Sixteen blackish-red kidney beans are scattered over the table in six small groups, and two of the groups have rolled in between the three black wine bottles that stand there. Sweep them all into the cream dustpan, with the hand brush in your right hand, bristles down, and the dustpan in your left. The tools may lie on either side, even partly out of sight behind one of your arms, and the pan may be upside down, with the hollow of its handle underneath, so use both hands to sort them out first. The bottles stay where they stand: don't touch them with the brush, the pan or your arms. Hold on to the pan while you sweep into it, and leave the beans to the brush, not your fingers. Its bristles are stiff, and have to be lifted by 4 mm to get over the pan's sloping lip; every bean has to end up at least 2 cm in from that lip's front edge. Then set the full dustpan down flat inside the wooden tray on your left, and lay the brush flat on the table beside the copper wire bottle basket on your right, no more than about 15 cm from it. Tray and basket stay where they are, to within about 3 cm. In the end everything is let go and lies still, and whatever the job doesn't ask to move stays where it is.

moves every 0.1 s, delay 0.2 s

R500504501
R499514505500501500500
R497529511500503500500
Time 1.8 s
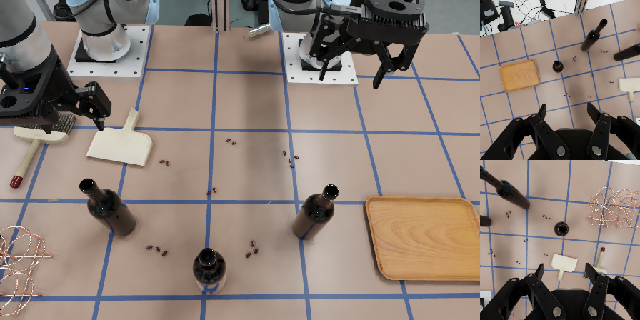C561 R431620334499600501400499492088 L550598345500599490402502521087

R495547520500505500500
R493565530501507500500
R492581541501508499500
R492594554501510499500
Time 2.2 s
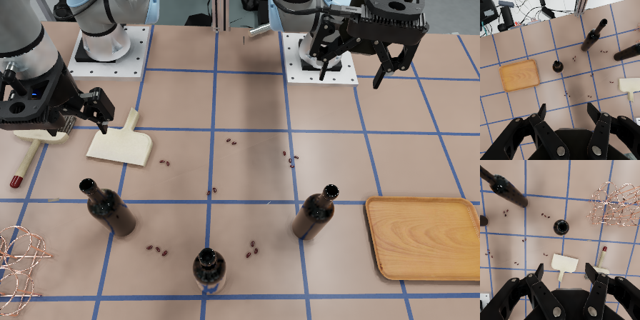C561 R430631338499600502400499495088 L550598345500599490402502521087

R492603566501511499500
R492607578501511499500
R494582564501509500500
R495580571501509500500
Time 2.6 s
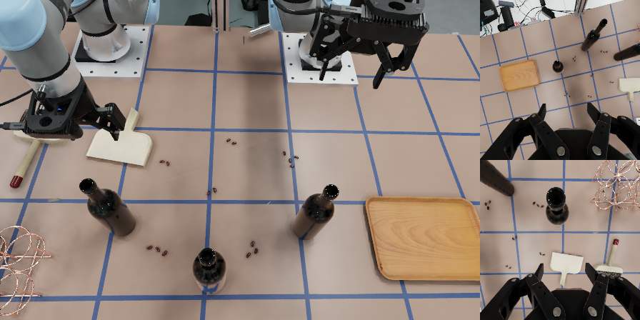C561 R428652350500600503400500502088 L550598345500599490402502521087

R497577577501509500500
R498578585501509500500
R499575589501509500500
R500567585501509499500
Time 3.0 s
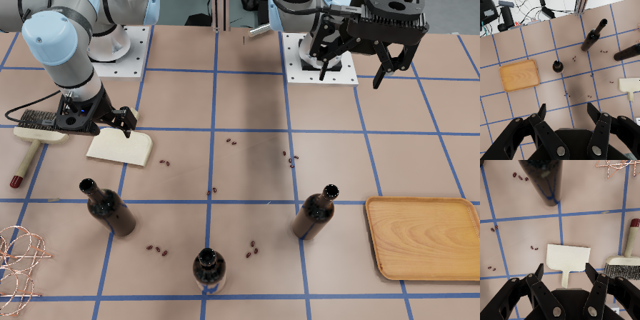C561 R426671367500600504400500510088 L550598345500599490402502521087

R501554574501508499500
R501539557501506499500
R501525537500504500500
R500514522
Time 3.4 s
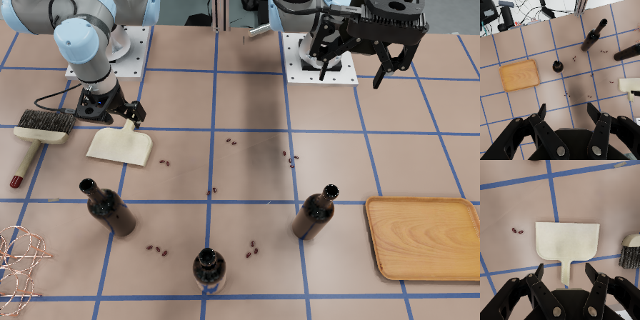C561 R425687387501600505401500517088 L550598345500599490402502521087

R500507511
R500503505
R500501502
hold
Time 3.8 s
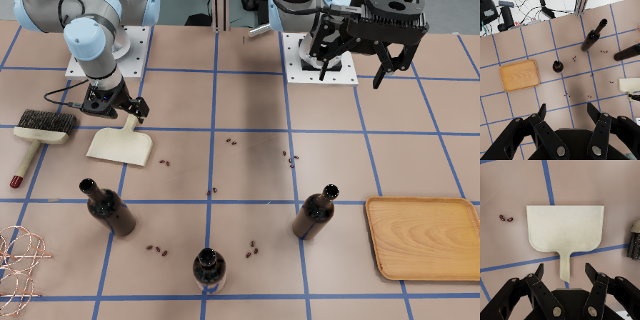C561 R425690392501600505402500518088 L550598345500599490402502521087

hold
hold
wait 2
R499504500499499500467
R499508500499499500467
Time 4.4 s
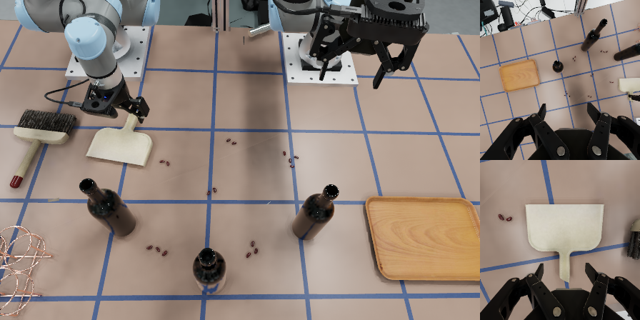C561 R425690392501600505402500519088 L550598345500599490402502521087

R498512500498499500467
R498515500
R498515500498499500470
R498514500499500500484
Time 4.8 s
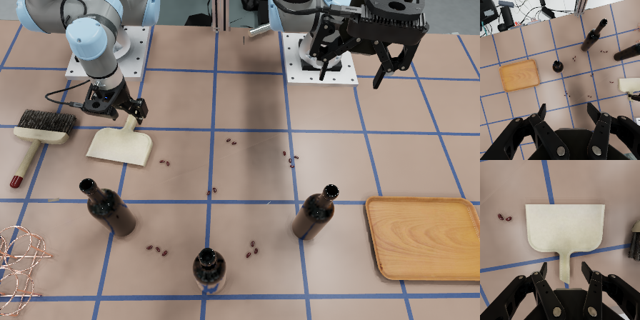C561 R425692392501600504402500518061 L550598345500599490402502521087

R499513500499500499491
R499512500500500499490
R500512501
R500512501
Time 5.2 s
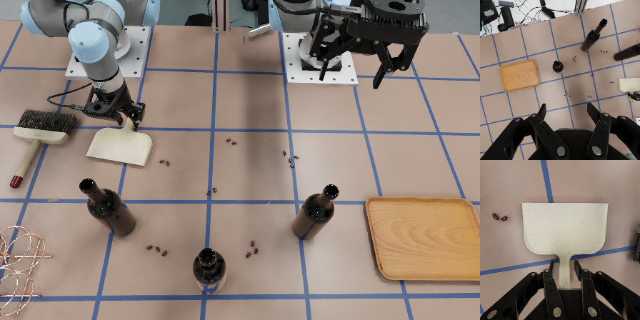C561 R424696392501600502402500518045 L550598345500599490402502521087

R500509501500500500460
R500507500500500500460
R500504500500500500460
R500503500
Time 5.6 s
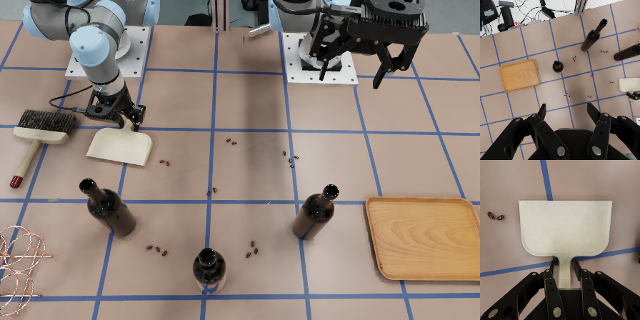C561 R424698392501600502402501518045 L550598345500599490402502521087

R500502501500500500467
R500501501501500500474
R500501501501500500474
R500501501501500500474
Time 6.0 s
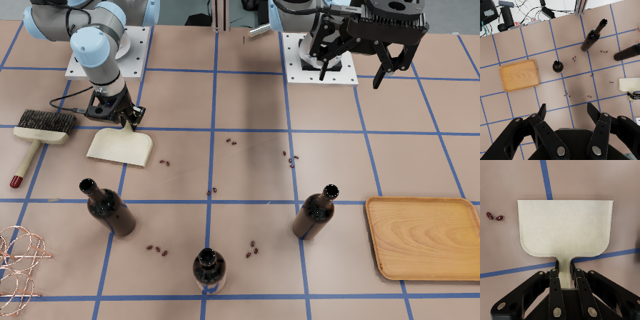C561 R424698392501600502402501518026 L550598345500599490402502521087

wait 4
R500490501
R500478501
R500467501
R500459499
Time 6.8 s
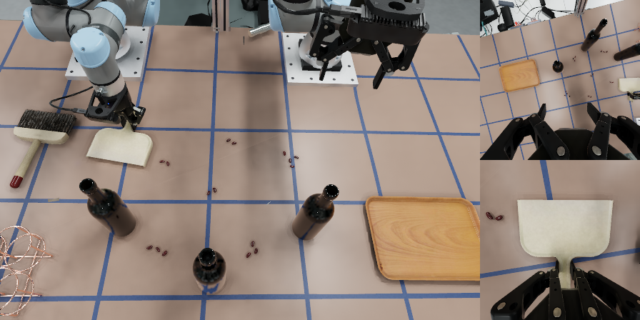C561 R424697393501600503402501518026 L550598345500599490402502521087

R500467500
R500476500
R500486500
R500492500
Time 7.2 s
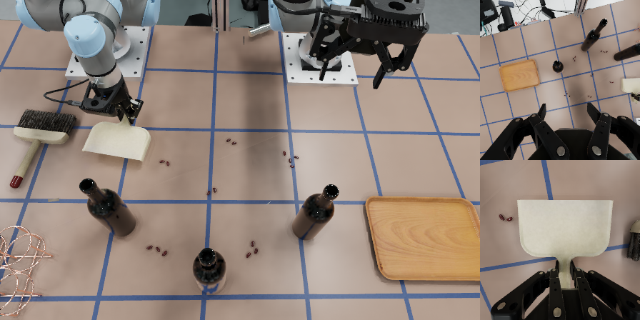C561 R424689393501600503402501518026 L550598345500599490402502521087

R500496499
R500498499
hold
hold
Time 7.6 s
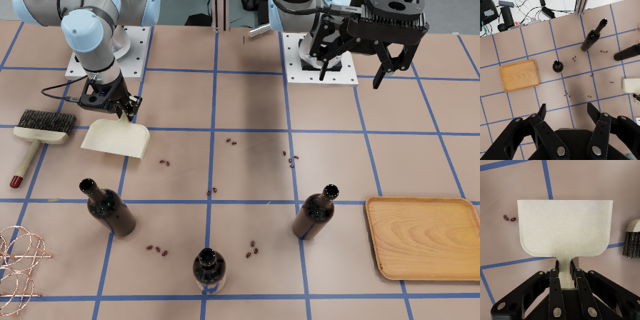C561 R424687393501600503402501518026 L550598345500599490402502521087

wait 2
R502500499499501499490
R506498497498504498490
R514495492496509495490
R523492488494514492490
R534487483492520489490
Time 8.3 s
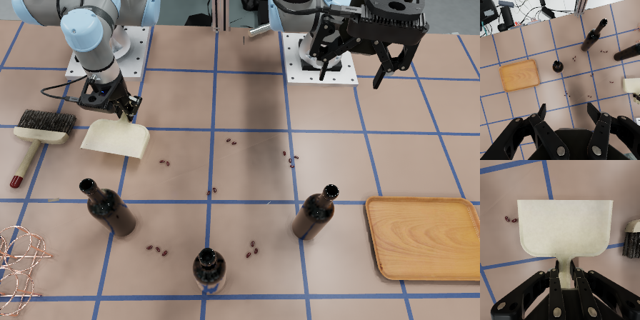C561 R425687392502600502402502519026 L550598345500599490402502521087

R543482479491525485490
R551477477491529482490
R557471475491532478490
R562465475492533475490
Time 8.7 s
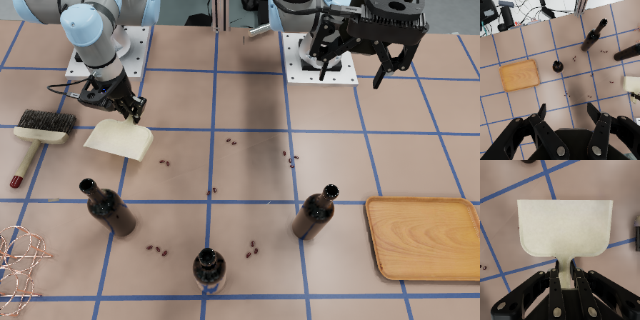C561 R434683388512599494407513536026 L550598345500599490402502521087

R565460476494533472490
R566455479496533470490
R565452482498531469490
R563451486500529469490
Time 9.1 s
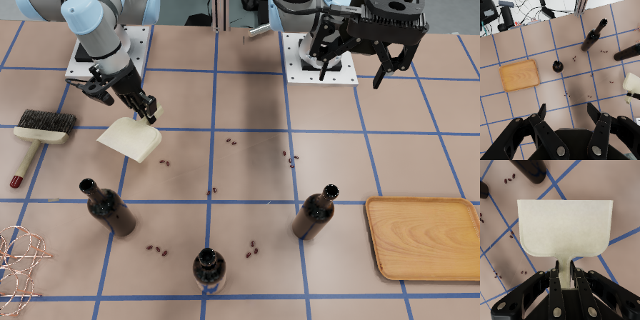C561 R449675382529594483426533558026 L550598345500599490402502521087

R559451490501525471490
R553453494502522473490
R546458497503518476490
R537465499503514480490
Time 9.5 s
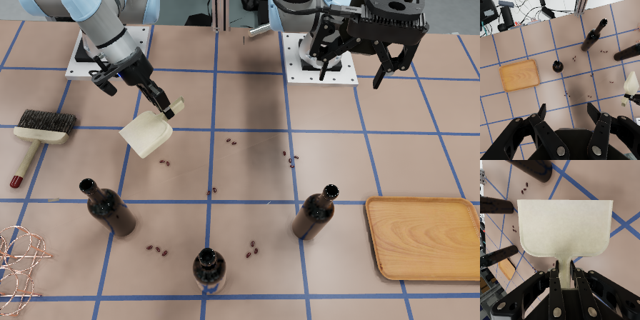C561 R463663379547585474452549573026 L550598345500599490402502521087

R527474501503510485490
R517484501502506490490
R510491501502503494490
R505496501501501497490
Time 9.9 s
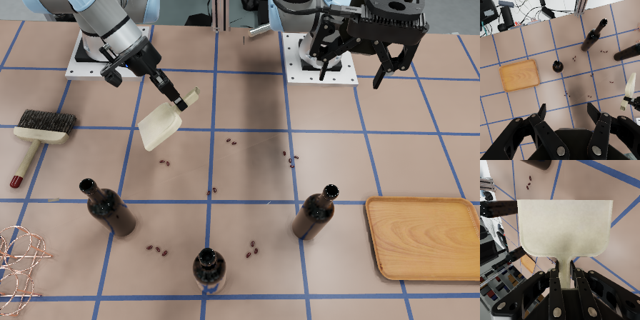C561 R472655379556578471468553579026 L550598345500599490402502521087

R503498501
hold
hold
hold
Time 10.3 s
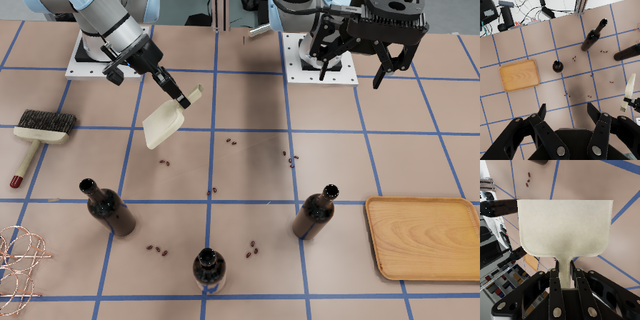C561 R473654380558576471470552580026 L550598345500599490402502521087

R502499499500501499490
R506496495501502497490
R513492488502504493490
R522487481503506489490
R532483474505508484490
R541479469507510479490
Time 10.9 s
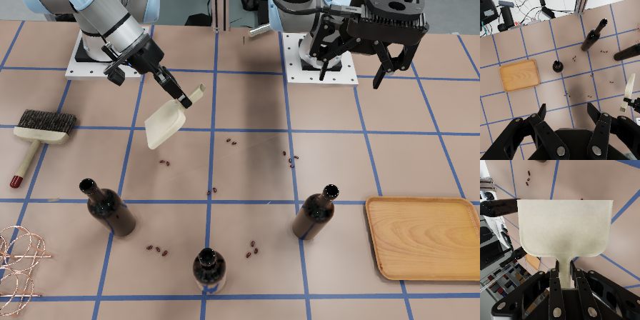C561 R475653378560575471474553581026 L550598345500599490402502521087

R548477467510511475490
R555475466512511472490
R559476469515510470490
R562477473517508469490
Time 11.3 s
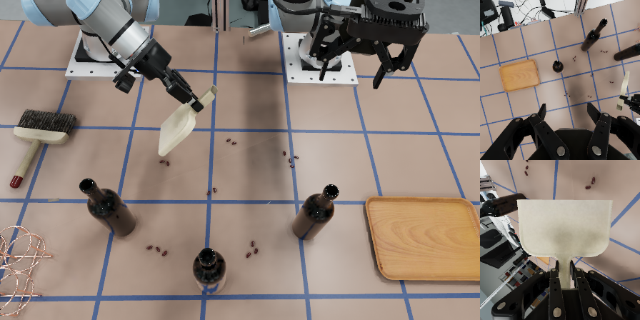C561 R487647370571563470493549587026 L550598345500599490402502521087

R563480478519506469490
R562484485521503469490
R560488491522501471490
R556493498523499473490
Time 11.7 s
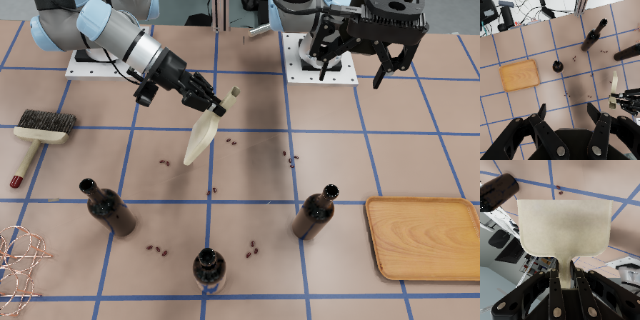C561 R501642365583550474507536593026 L550598345500599490402502521087

R550497504522497476490
R544500508521496479490
R537503511518495482490
R529504511515495486490
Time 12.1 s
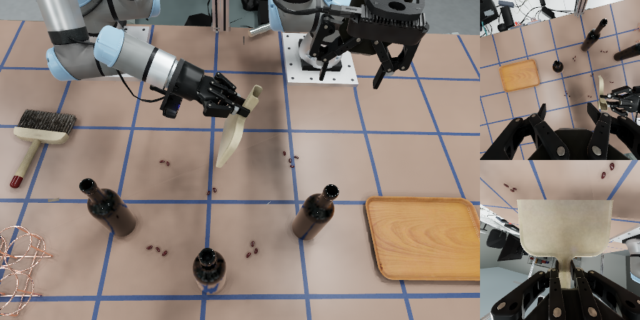C561 R515640365593534484512513598026 L550598345500599490402502521087

R521504509511496490490
R513504506507497494490
R507503504504499497490
R503502502
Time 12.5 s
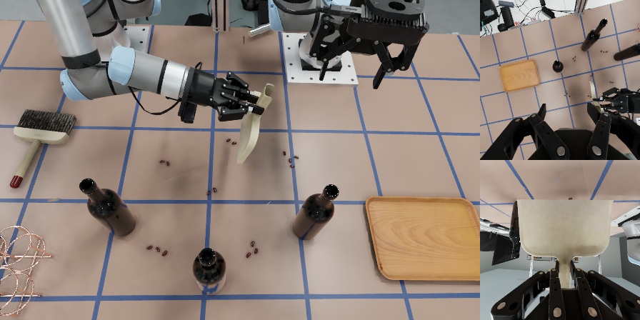C561 R521640368596527490509502600026 L550598345500599490402502521087

R501502501
hold
hold
hold
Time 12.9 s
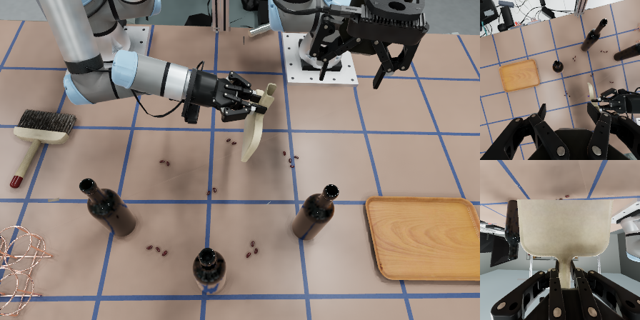C561 R521641368596526491509500600026 L550598345500599490402502521087

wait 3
L500504502502498501500
L498517509506494505500
L496534519513487511500
L492552531522478518500
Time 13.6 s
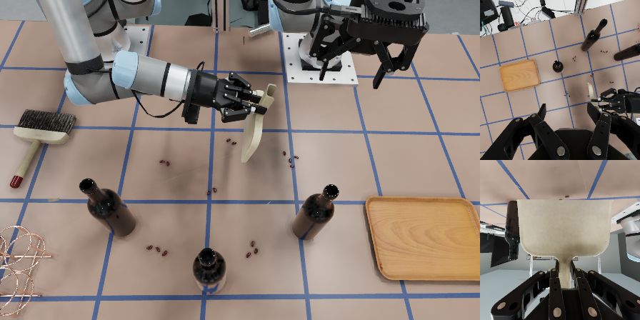C561 R521641368596526491509500600026 L550599345499600491402501519087

L486566543531467525500
L480571553539457531500
L474570558546448535500
L469561558551441537500
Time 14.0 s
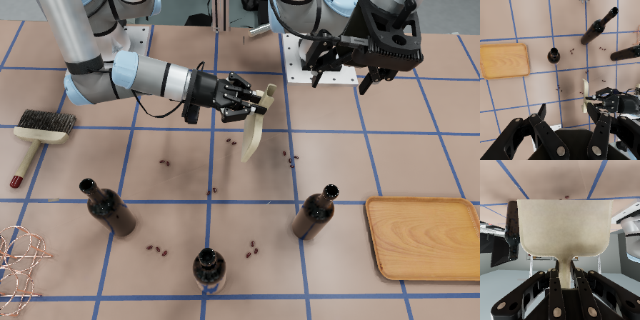C561 R521641368596526491509500600026 L548612353483598507401483499087

L465548551555437538500
L465534540558435538500
L468521526558436536500
L474511512556439534500
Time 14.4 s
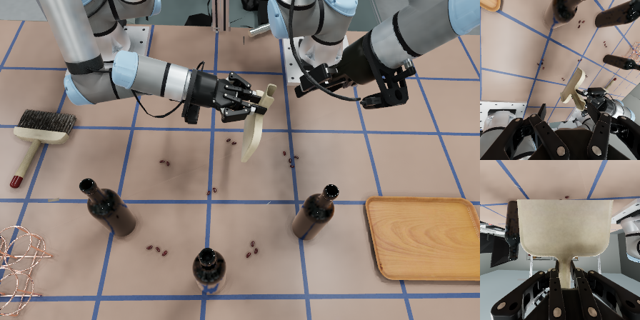C561 R521641368596526491509500600026 L540626366444579526425466444087

L482504501551445530500
L489501494543455525500
L494500492532466518500
L497500493521478512500
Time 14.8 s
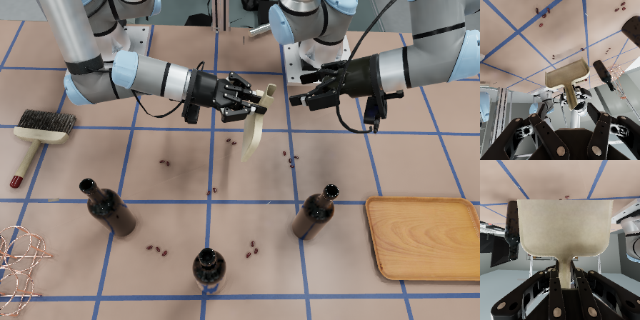C561 R521641368596526491509500600026 L534629369413547518472484405087

L499500495512487507500
L500500497507494504500
L500500499503497502500
hold
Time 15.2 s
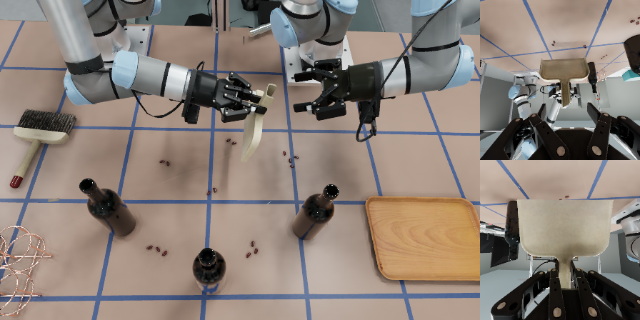C561 R521641368596526491509500600026 L533629367407535509490498401087

hold
hold
hold
hold
